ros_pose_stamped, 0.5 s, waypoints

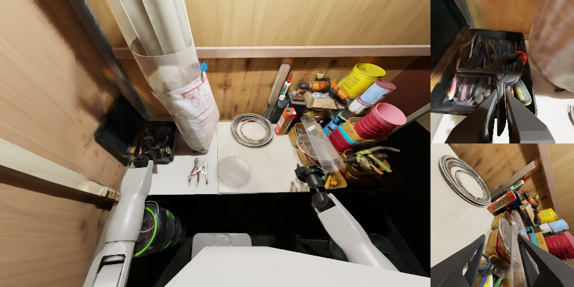R 493 -423 203, 98 -5 -19, 13 -56 82, 61. L 624 431 134, 80 7 -60, 9 -100 1, 16. Base. Head 0 56. Camera 160 59 872, 56 0 -83, 0 -100 0
right_pose: {position: {x: 0.4929, y: -0.4226, z: 0.2030}, orientation: {x: 0.688, y: 0.346, z: 0.554, w: 0.316}}
right_gripper: {position: 0.0609}
left_pose: {position: {x: 0.6237, y: 0.4308, z: 0.1337}, orientation: {x: -0.892, y: -0.040, z: -0.449, w: 0.017}}
left_gripper: {position: 0.0161}
base: {forward: 0.0000, left: 0.0000, turn_left: 0.000}
head: {pan: 0.000, tilt: 0.973}

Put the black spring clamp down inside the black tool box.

right_pose: {position: {x: 0.4739, y: -0.4545, z: 0.2092}, orientation: {x: 0.637, y: 0.394, z: 0.558, w: 0.359}}
right_gripper: {position: 0.0556}
left_pose: {position: {x: 0.6808, y: 0.4494, z: 0.1405}, orientation: {x: -0.890, y: -0.038, z: -0.453, w: 0.018}}
left_gripper: {position: 0.0000}
head: {pan: 0.000, tilt: 0.972}
